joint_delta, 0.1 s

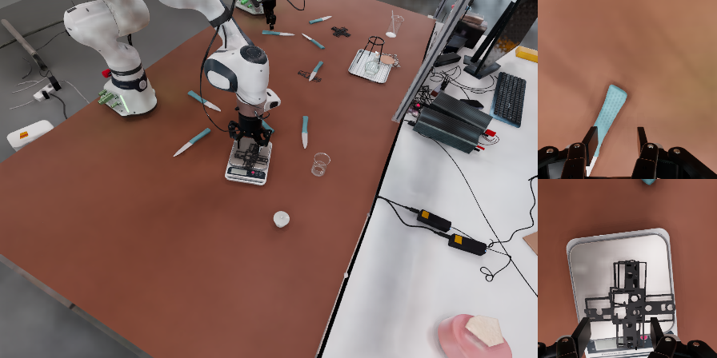R joints -21 18 17 -128 -8 144 -102, 542 -562 92, -1 0 -100, 97 24 -1, 66. L joints -30 -10 -28 -173 9 154 66, 160 343 46, 1 24 -97, -75 64 15, 46. Camera 866 -1163 848, -21 55 -81, 88 46 8

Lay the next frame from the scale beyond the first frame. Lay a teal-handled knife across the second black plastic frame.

R501501500500499503502501 L486493503505483505524501
